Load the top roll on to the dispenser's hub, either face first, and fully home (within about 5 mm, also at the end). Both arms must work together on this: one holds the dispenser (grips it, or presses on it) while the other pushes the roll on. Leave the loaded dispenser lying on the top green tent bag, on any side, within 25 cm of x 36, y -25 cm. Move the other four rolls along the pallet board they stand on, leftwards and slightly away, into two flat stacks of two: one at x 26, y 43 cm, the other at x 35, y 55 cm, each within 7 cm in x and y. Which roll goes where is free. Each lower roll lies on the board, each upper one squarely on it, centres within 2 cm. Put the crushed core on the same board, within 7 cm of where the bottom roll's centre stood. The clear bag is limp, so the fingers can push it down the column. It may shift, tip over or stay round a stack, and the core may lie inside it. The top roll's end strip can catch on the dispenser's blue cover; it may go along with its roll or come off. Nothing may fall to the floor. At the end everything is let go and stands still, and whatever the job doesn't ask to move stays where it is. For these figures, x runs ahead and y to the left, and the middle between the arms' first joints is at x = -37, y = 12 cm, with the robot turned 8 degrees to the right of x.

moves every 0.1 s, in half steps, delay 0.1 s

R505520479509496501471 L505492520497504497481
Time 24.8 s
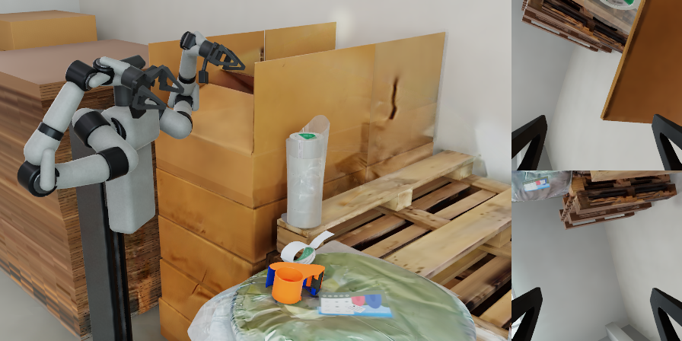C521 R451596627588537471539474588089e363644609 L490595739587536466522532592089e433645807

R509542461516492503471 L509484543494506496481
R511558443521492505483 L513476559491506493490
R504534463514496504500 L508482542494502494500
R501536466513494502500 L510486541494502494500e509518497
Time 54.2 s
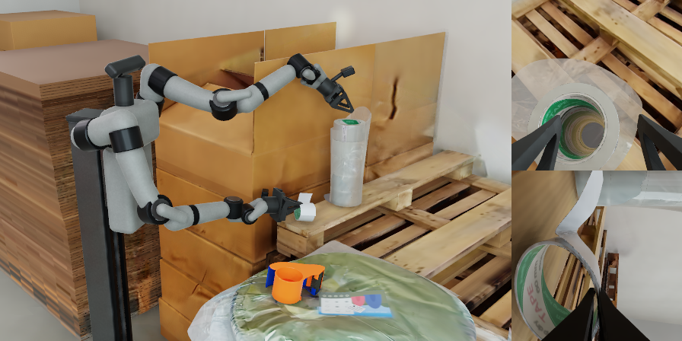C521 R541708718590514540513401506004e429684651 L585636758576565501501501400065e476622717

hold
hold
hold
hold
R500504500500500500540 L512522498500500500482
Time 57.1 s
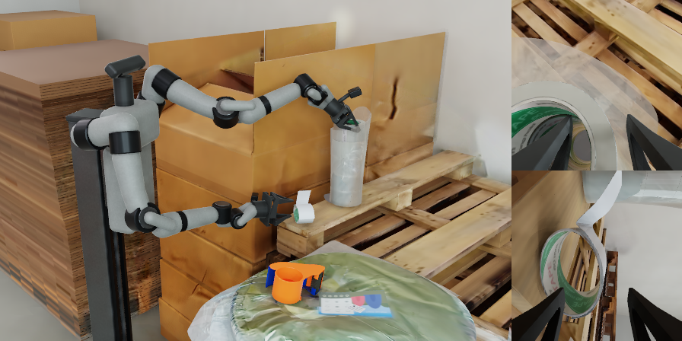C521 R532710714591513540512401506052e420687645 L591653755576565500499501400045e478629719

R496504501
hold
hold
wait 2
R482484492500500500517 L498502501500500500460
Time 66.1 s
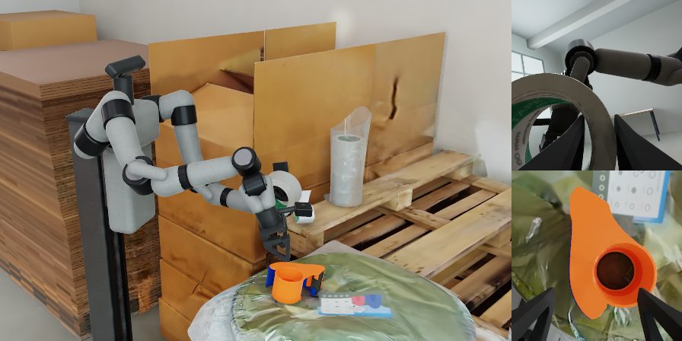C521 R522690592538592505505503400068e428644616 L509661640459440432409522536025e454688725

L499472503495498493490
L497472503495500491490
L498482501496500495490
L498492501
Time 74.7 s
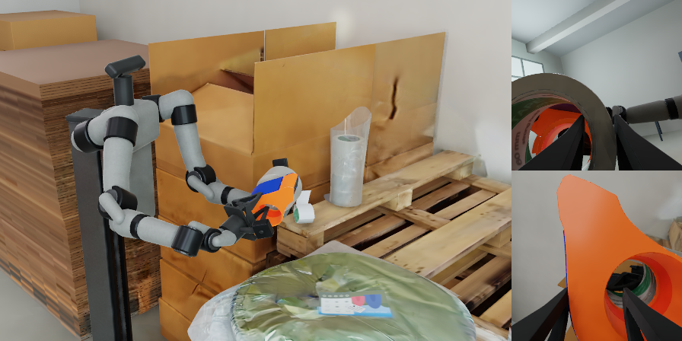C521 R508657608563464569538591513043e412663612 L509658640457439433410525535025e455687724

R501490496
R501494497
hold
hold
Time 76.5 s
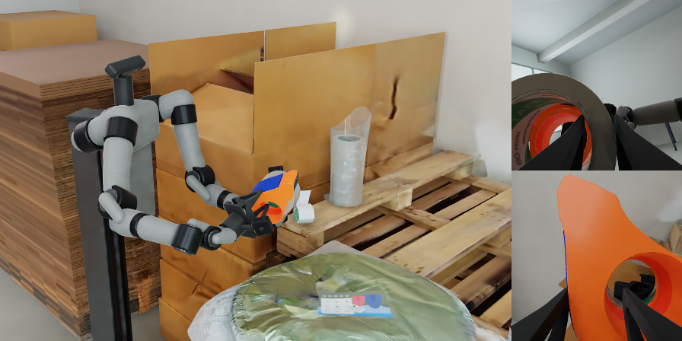C521 R508656607563463569540591512043e412663612 L507660637463434435407525528025e455686722

L495496485
L497498484
L494498483
L494498483
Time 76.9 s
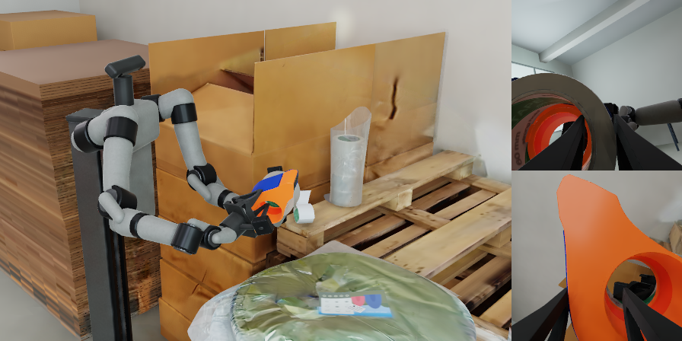C521 R508655607563463569540591512043e412663611 L507660635463434435407525527025e456685722

L494502483
L491498482507498495490
L491498480513494493490e512496521
L490500483512496492490e514496522
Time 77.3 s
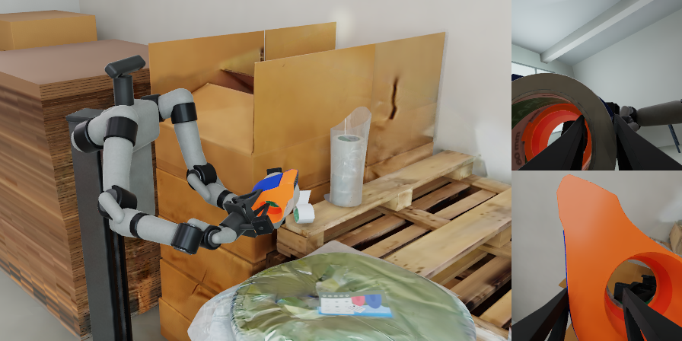C521 R508655607563463569540591512043e412663611 L506660632465435433406524526025e457684722

L491500486514496491490
L495500485514494493490
L493500486514498491490
L490504483514498491490
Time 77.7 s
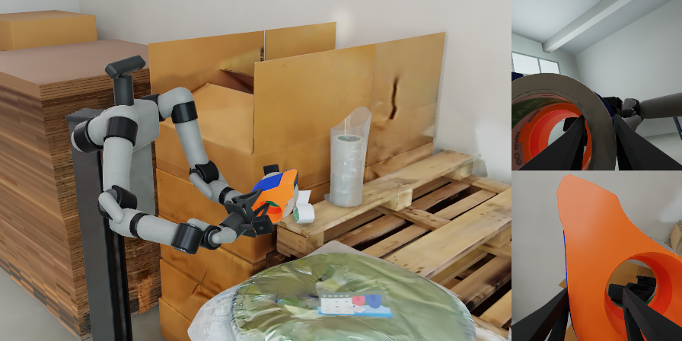C521 R508655607563463569540591512043e412663611 L505659631465439429406525524025e458684726

L488504479516494490490
L490504483514496493490
L490504484516496492490
L491504482517496490490
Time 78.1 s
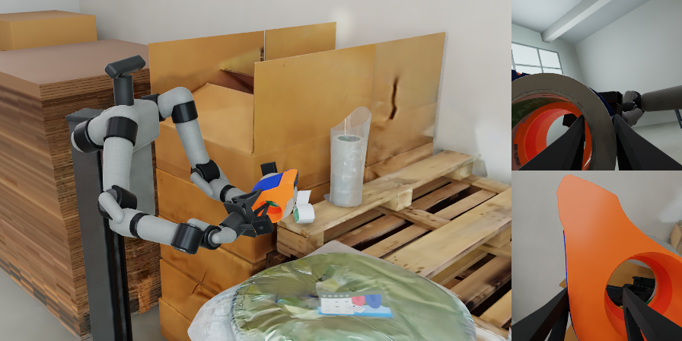C521 R508655607563463569540591512043e412663611 L504659628466445424406526523025e459684728

L490504484514498491490
L494504489508498493490
L495506491504498494490
L495506491505500496490
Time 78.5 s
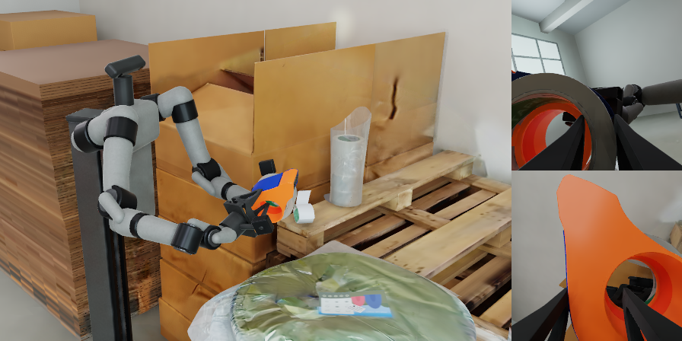C521 R508655607563463569540591512043e412663611 L504659627466450421406526523025e460684731

L495506493505500496490
L495506493505500496490
L498502494
hold
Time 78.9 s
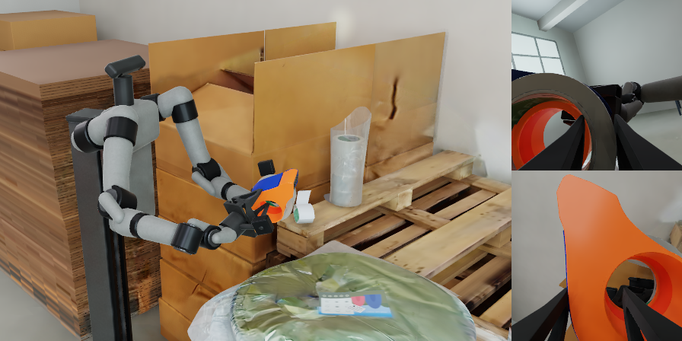C521 R508655607563463569540591512043e412663611 L503660627466451420407527523025e460684730

hold
hold
hold
L500500500500500500540
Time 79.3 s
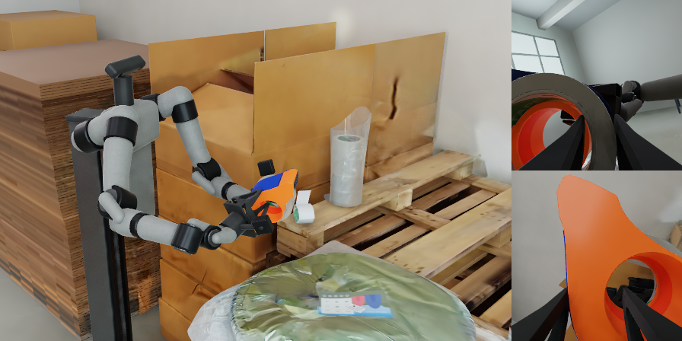C521 R508655607563463569540591512043e411663611 L503660626465452420407528523025e460684730

L501500502500500500540
L508498510500500500540
R500492500 L512498517500500500538
R500490500 L522498526501500502524
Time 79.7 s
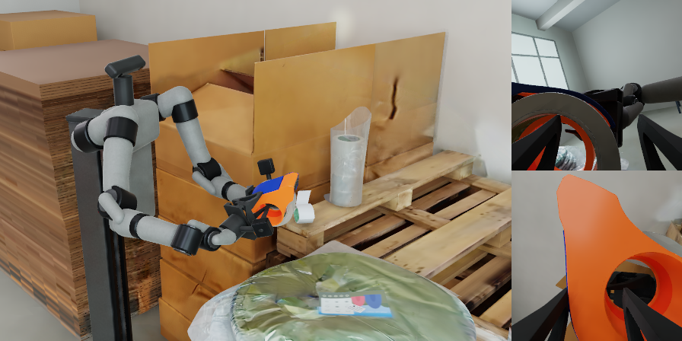C521 R508657607563465569538592511043e411663612 L503659626465452420407529523070e460684731

R500492500 L527494535499500503511
R500492500 L535494532
R500494500 L539494526
R500494500 L542496511
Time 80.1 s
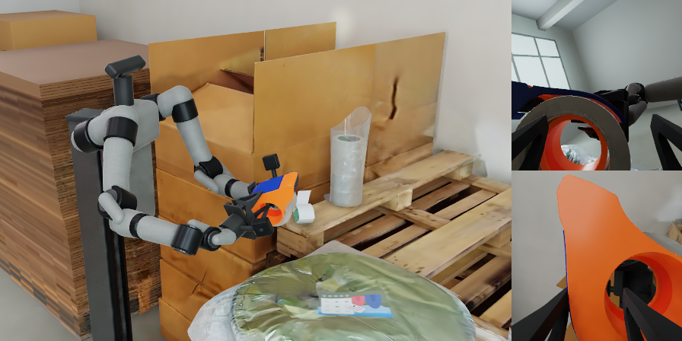C521 R508657608563464569539591512043e411663612 L508657631465453419407530523087e462683732

L543500502
L527498492498502505500
L513494489
L504502482
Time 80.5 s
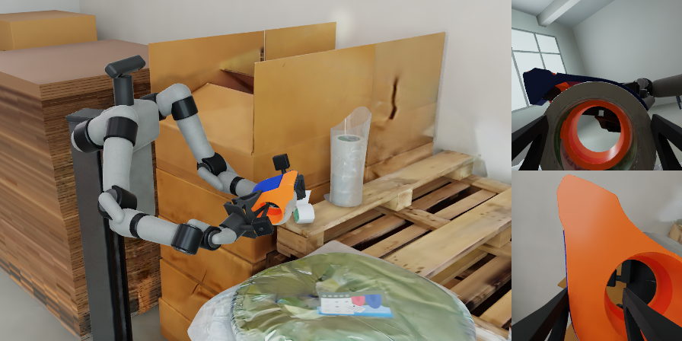C521 R508656608563464569539591512043e411663612 L515657629465453419407529523087e464678727

L498510475
L492514471
L489514470
L492516471
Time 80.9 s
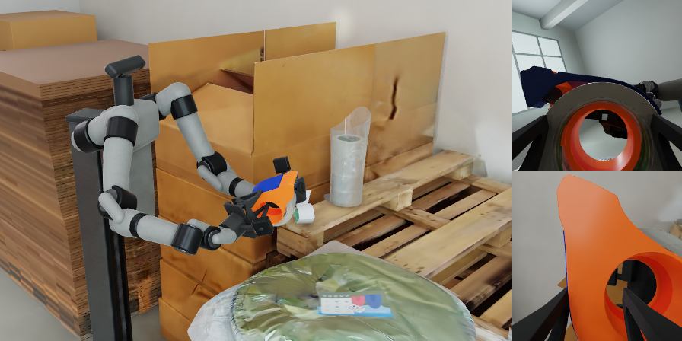C521 R508656608563464569539591512043e411663611 L514657624466451419407528523087e465676722

L492516471
L494512483
L494508494
L498506513
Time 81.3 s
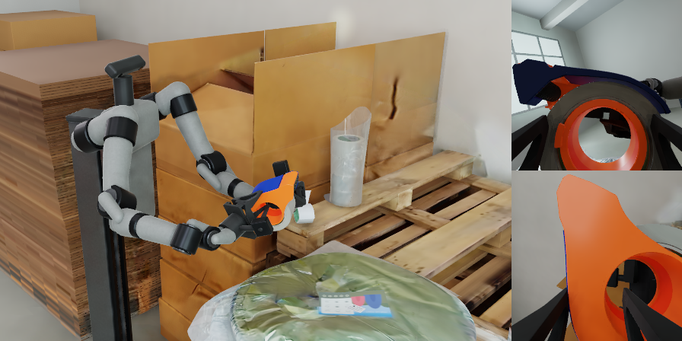C521 R508656607564464568539591511043e411663611 L514658621466451419406528522087e465674718

L502504529
L493506534508500493500
L491520539515498488500
L472528533521500482500
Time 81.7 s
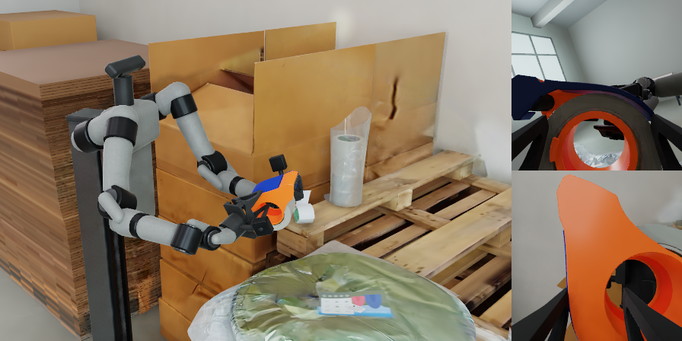C521 R508656607563464569539591512043e411663611 L511656624461459418410535525087e465676725

L461530527525498481500
L470530517521498486500e492520550
L487530505513500493500e491516516
L494530494508500497500
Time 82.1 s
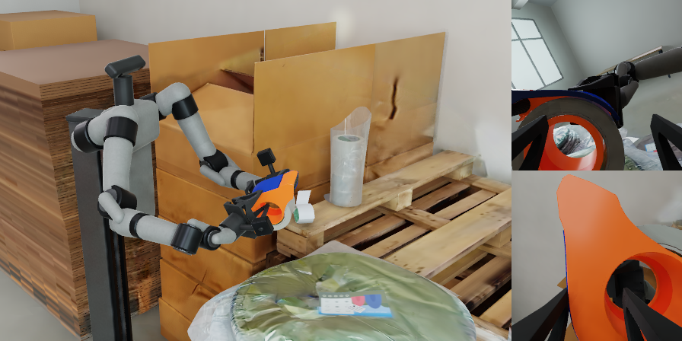C521 R508656607563464569539591512043e411663611 L505658627458472414414542528087e466678735

L489526481506500498500
L489522476
L492520477
L494516483
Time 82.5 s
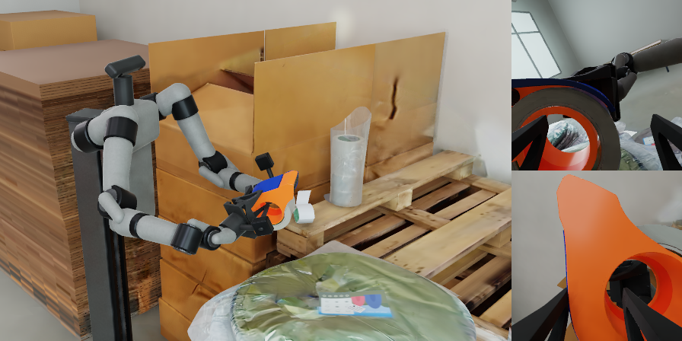C521 R508656607563464569539591512043e411663611 L504661624458475413414542529087e465679733

L495516485
L497514486
L497514484
L495512485
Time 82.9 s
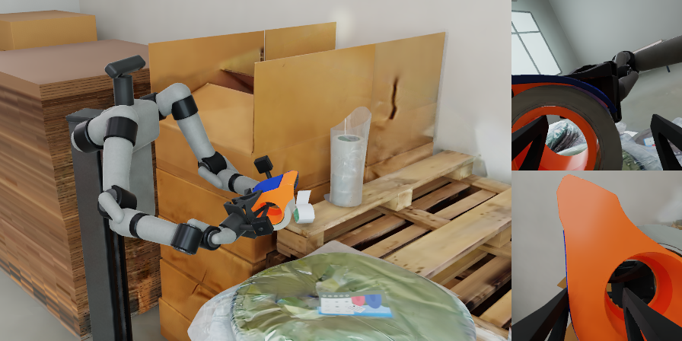C521 R508656607563464569539591512043e411663611 L503662621458475413414542529087e465679731

L497512491
L499510496
L500510500
L498510501
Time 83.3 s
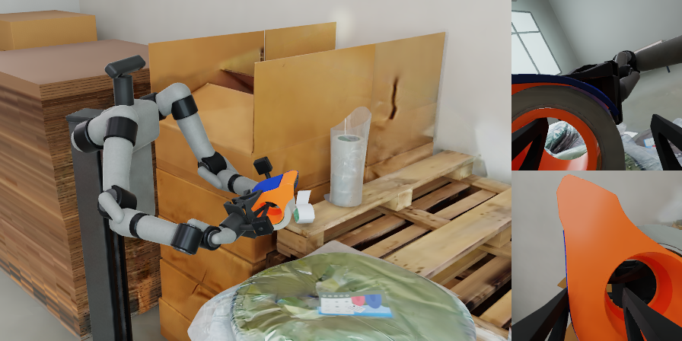C521 R508656607563464569540591512043e411663611 L503662619458474413414542529087e465678729

L498512501
L500510500
L500508500
L500504500
hold
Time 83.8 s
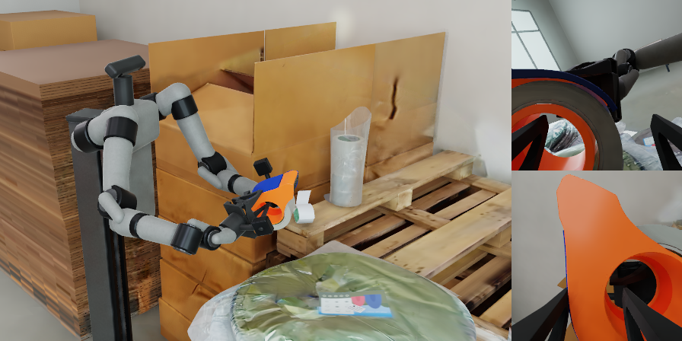C521 R508656607563464569540591512043e411663611 L503663619458475413414541529087e465678729

hold
L500506500500502500460
L501512497500502500460
L501510497501500502460
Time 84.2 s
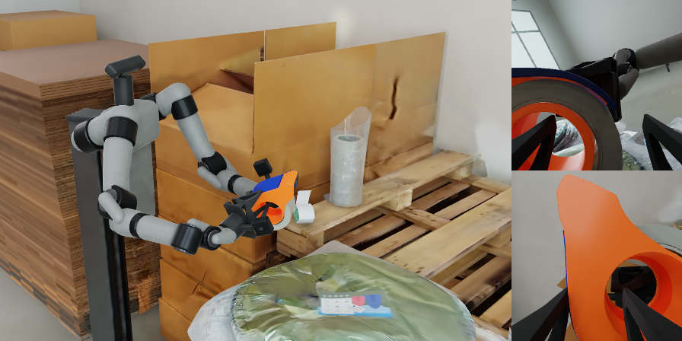C521 R508656607563464569539591512043e411663611 L503664619458475413414541529063e465678729

L503500501500500500460
L501498502500500500463
L498498501500502500471
L496498499500502500472
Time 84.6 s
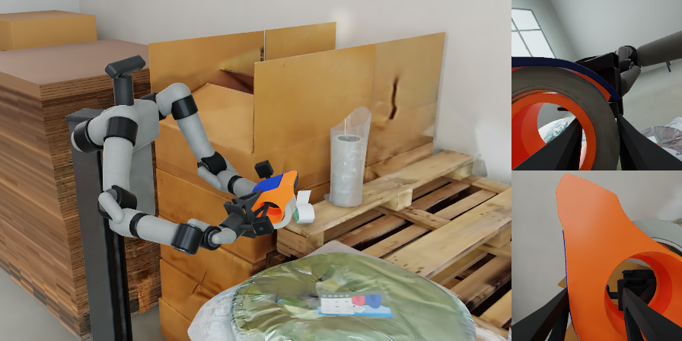C521 R508656608563464569539591512043e411663611 L504665619459475412413541529029e465678728

L496498501500502500472
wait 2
L496496499
L498498501
L498498501
R501500497500500500527
R501500497500502500527
R499498498500502500524
